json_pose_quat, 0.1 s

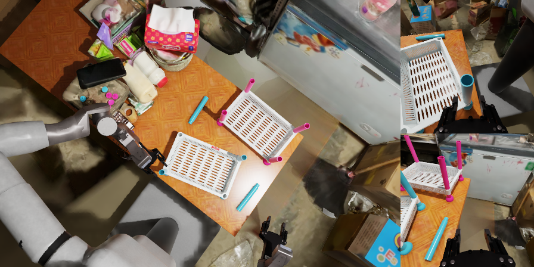R 364 -282 131, 84 19 -50, 22 -97 0, 47. L 267 167 125, -13 -78 -61, -99 16 1, 43. Camera 346 38 1150, 11 8 -99, 60 -80 0
{"right": {"position": [0.364, -0.282, 0.131], "rotation": [0.057, -0.861, -0.097, -0.497], "gripper": 0.047}, "left": {"position": [0.267, 0.167, 0.125], "rotation": [0.337, 0.585, -0.682, 0.281], "gripper": 0.043}}

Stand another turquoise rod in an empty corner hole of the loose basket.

{"left": {"position": [0.273, 0.170, 0.133], "rotation": [0.331, 0.591, -0.679, 0.284], "gripper": 0.042}}
